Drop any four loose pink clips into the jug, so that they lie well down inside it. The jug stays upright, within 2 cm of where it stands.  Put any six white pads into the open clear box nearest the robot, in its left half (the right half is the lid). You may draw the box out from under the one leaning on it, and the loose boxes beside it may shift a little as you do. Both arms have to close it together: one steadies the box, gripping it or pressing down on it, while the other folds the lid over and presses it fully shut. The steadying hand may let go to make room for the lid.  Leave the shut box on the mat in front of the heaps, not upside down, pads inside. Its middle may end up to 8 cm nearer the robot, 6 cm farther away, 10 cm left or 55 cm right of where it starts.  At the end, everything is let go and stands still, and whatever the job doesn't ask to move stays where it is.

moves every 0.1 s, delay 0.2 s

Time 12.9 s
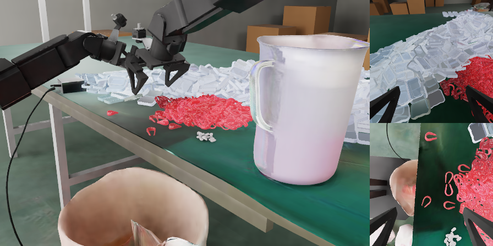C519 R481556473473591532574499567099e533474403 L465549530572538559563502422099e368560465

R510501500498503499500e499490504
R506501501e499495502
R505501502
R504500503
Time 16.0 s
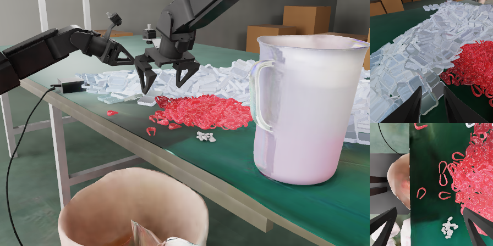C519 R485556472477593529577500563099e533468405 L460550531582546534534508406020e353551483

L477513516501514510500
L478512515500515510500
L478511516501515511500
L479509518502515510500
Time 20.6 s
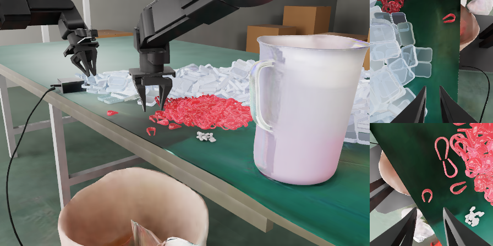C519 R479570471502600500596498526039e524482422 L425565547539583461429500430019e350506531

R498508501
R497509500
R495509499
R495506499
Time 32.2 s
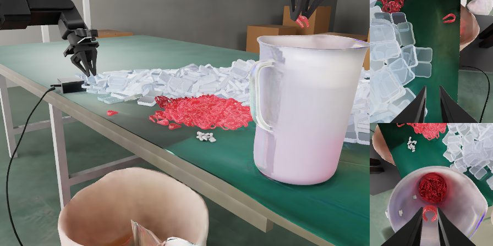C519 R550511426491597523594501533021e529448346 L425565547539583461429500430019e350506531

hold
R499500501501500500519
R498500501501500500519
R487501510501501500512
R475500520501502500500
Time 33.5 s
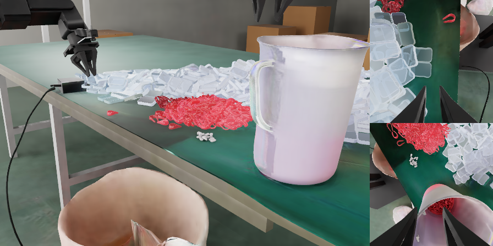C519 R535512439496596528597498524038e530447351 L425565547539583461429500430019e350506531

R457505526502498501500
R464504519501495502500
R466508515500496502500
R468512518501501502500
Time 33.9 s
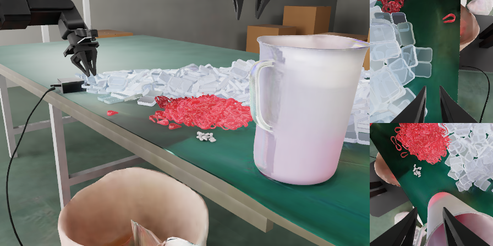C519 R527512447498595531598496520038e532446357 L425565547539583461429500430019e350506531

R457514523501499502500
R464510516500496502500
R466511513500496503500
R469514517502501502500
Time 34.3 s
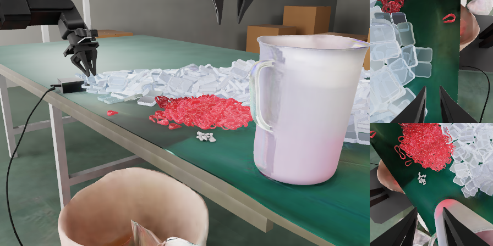C519 R518516454500594534599495514038e533447366 L425565547539583461429500430019e350506531

R458519521501499503500
R463513513500496503500
R468514511500497503500
R471517515501501502500
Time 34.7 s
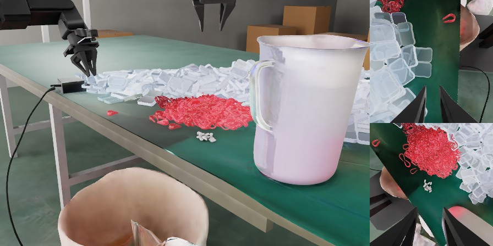C519 R510520460500594535599496512038e534449375 L425565547539583461429500430019e350506531

R459524519501499502500
R464516511500496502500
R468515508500497503500
R473517514501501502500
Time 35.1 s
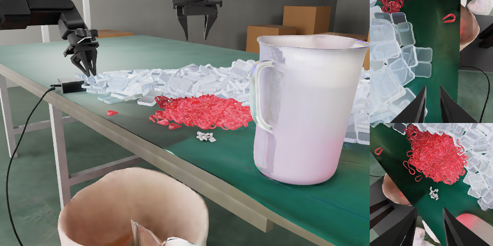C519 R502527467501593538600496506038e535453387 L425565547539583461429500430019e350506531

R461525518501499503500
R467516512501497502500
R471514509500498502500
R472516514502501501500
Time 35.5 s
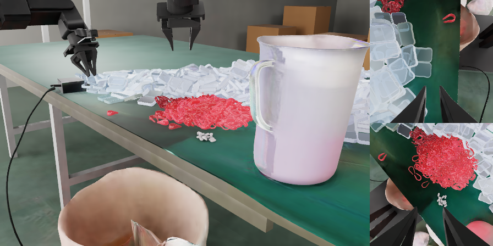C519 R494533472501592539600497504038e534459397 L425565547539583461429500430019e350506531

R460523519501500503500
R468517512500498503500
R475514512501500502500
R478517516502503501500
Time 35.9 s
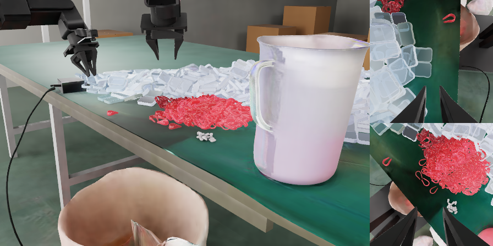C519 R485539477502592540600497502038e531465408 L425565547539583461429500430019e350506531

R464524520501501503500
R471516513501499503500
R477513514502501502500
R479516517502504501500
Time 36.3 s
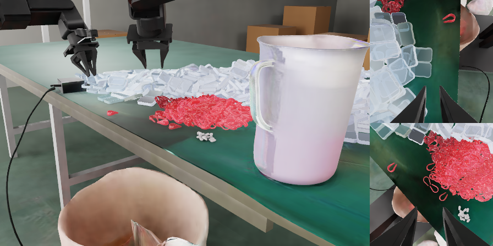C519 R477546482503591542600498499038e527473418 L425565547539583461429500430019e350506531

R464524521501502502500
R470515513
R477515512501501502500
R480518516502504501500
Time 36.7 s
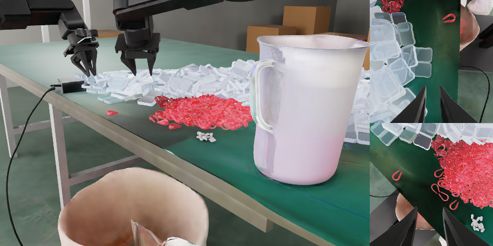C519 R469551488505590544600497494038e521481427 L425565547539583461429500430019e350506531

R467525519501503503500
R470516512
R477515512500501502500
R479518516502504500500
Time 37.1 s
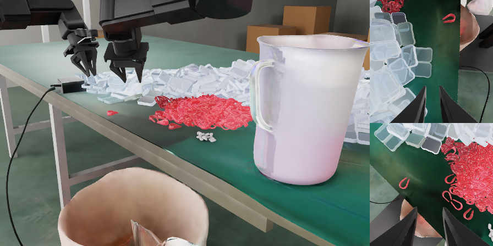C519 R462558494507589546599498489038e513490435 L425565547539583461429500430019e350506531

R467524520502503501500
R469518510
R479515509500502502500
R484516511501504501500
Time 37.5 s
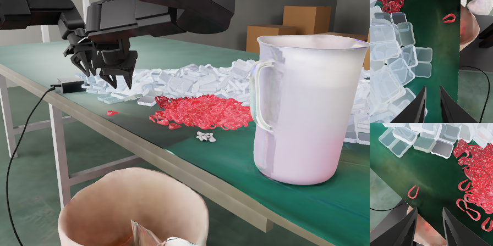C519 R454563500507587548599499487038e507496440 L425565547539583461429500430019e350506531

R476518512
R472514510500500502500
R481510509
R488509504500501501500
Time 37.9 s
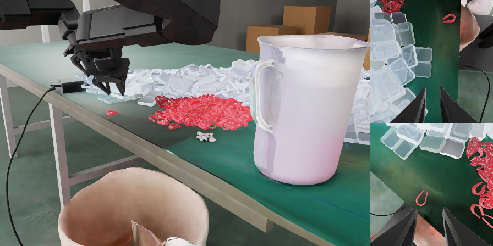C519 R450568505510587549598499483038e501501443 L425565547539583461429500430019e350506531

R491510501e492515499
R491511499
R492513497498501502500
R493510498
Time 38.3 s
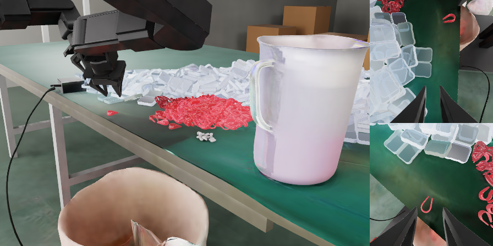C519 R449571506511586550598498482038e498504444 L425565547539583461429500430019e350506531

R493511499
R491512498
R492509498
R492505498
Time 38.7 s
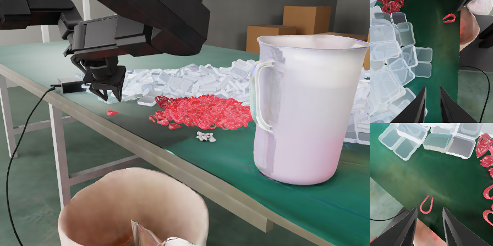C519 R449574506511586549598498481038e497506443 L425565547539583461429500430019e350506531

R492503499e497508497
R492503499e497509497
R491505497499500503500
R492502499
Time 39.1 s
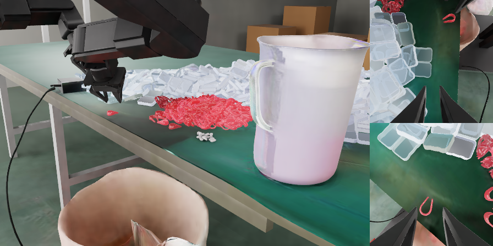C519 R449574506512586549598497482038e497508443 L425565547539583461429500430019e350506531

R494501500
R494501500
R494501500
R494501499
R494501500
R496501499
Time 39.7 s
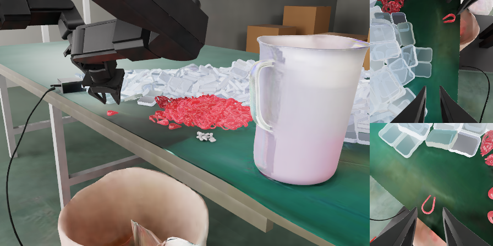C519 R448575506511586549598498482038e496509443 L425565547539583461429500430019e350506531

R496500500
R496500500
R496500500
R496500500
R496500500
R497500500
R498500500
hold
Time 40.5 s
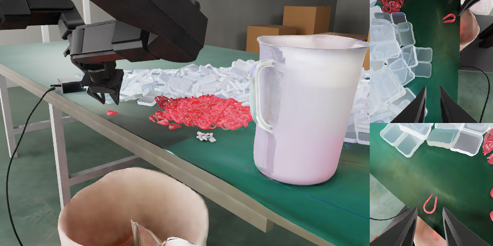C519 R447575506510586549598499481038e496509442 L425565547539583461429500430019e350506531

hold
R498505500
R498509500
R500509499
R501508499
R501508500
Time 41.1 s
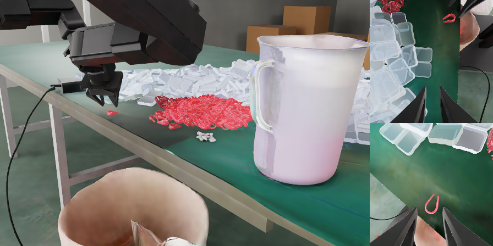C519 R447577506509587549598500481038e496511442 L425564547539583461429500430019e350506531

R501508499
R501508499
R501509499
R501510498e498509495
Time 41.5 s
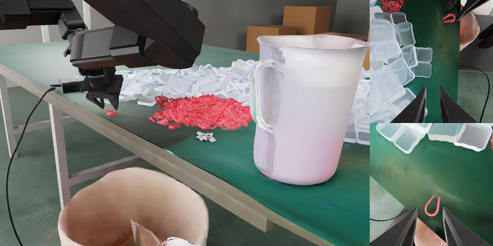C519 R447579506509586550598501481038e495513441 L425564547539583461429500430019e350506531

R501509497e498509495
R500507496
R503502499
R505501500
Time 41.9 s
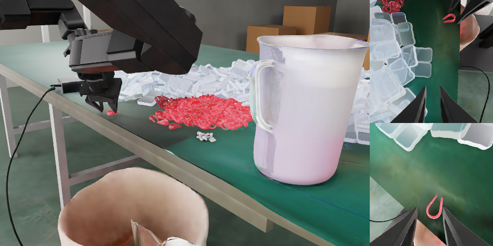C519 R445581506509586550598500482038e494515440 L425564547539583461429500430019e350506531

R504501500
R504501500
R504501500
R504501500
R504501500
R503500500
R503500500
R502500500
R502500500
hold
R502500500
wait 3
R500499500500500500477
R500499500500500500477
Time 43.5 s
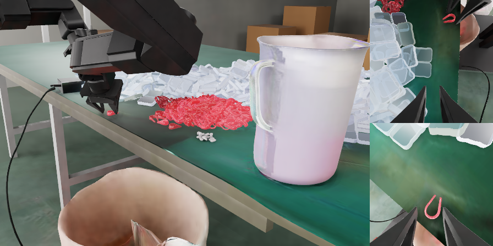C519 R446582506509586549598500482038e494515440 L425564547539583461429500430019e350506531

R500499500500500500488
R499499500500500500495
R499490500500500500494
R499480500500499500494
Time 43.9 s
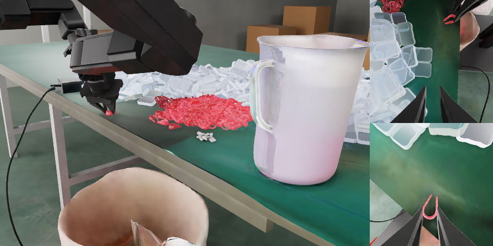C519 R447582506510587549598499481021e495514440 L425564547539583461429500430019e350506531

R505462495500497501505
R511448490500495501500e528469496
R524451480500494501500
R530459474500493501500
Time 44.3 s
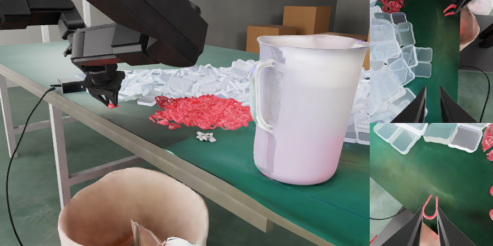C519 R451571503510588546598498482021e501508439 L425564547539583461429500430019e350506531

R534463468498492501500
R533461470499492500500
R532461470499493500500
R531462469498492501500
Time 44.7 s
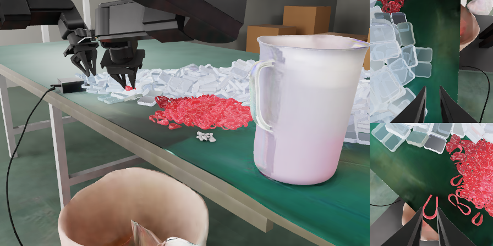C519 R467557493507589545599497489021e517494428 L425564547539583461429500430019e350506531

R533462469498493501500
R536462470498494500500
R533463470498493500500
R534463470499494500500
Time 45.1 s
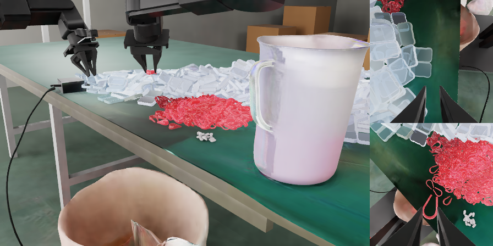C519 R482544481503591541600498499021e530480410 L425564547539583461429500430019e350506531

R536463470499494500500
R536463470498494499500
R537463471498495499500
R537464472499495500500
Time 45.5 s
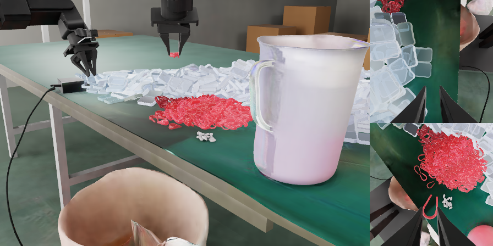C519 R497531468499593537600498508021e536466388 L425564547539583461429500430019e350506531

R535472477499497499500
R535479482499500499500
R528482483499498500500
R519486490
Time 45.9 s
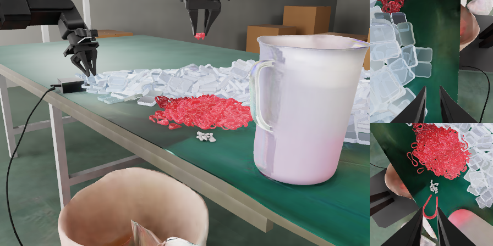C519 R509521457496594534599498516021e536458370 L425564547539583461429500430019e350506531

R523487488500500500500
R523488484498496500500
R533485481499499499500
R525488488
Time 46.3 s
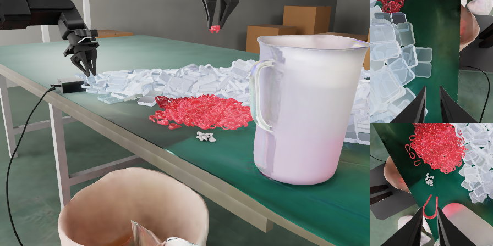C519 R517517451494595531597499523021e535456361 L425564547539583461429500430019e350506531

R523491488500501500500
R523492484498496500500
R533491480499499500500
R526492486
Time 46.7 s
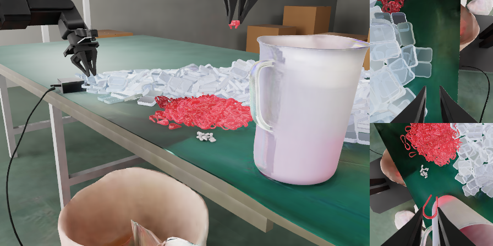C519 R526514444493596529596499527021e533454354 L425564547539583461429500430019e350506531

R523495487499500500500e496492491
R523496484498496500500e496491493
R531497481498499500500
R525499484
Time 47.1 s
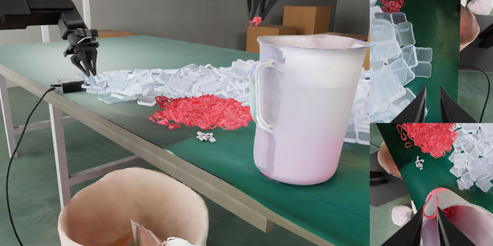C519 R536512438493596527595498531021e531453349 L425564547539583461429500430019e350506531

R520500487499501500500
R515499489
R516499489499500500500
R515500489
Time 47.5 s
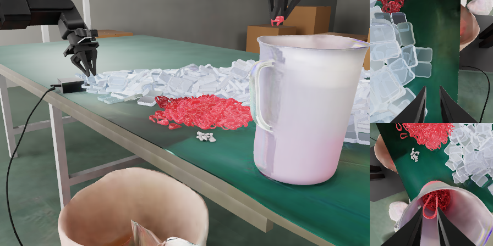C519 R544511432492596526595499532021e530453346 L425564547539583461429500430019e350506531

R512500492499500500500e499493501
R509499494e499491502
R508499495
R506499497499499500500
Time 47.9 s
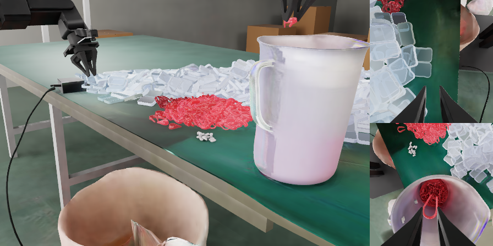C519 R549512428492597525595499532021e530452345 L425564547539583461429500430019e350506531

R505500496
R506499497
R503499499
hold
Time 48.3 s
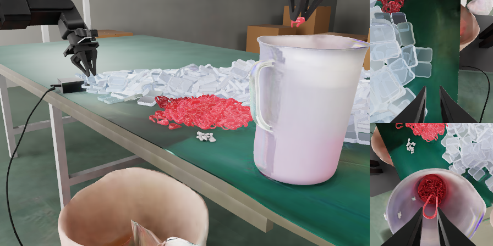C519 R551511427492597525594499533021e530451345 L425564547539583461429500430019e350506531

hold
hold
hold
hold
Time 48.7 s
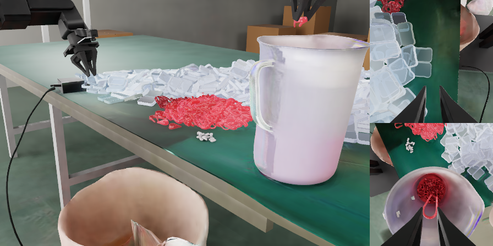C519 R551511427492597525594499533021e530451345 L425564547539583461429500430019e350506531

hold
hold
hold
R499500501500500500514
R499500501500500500512
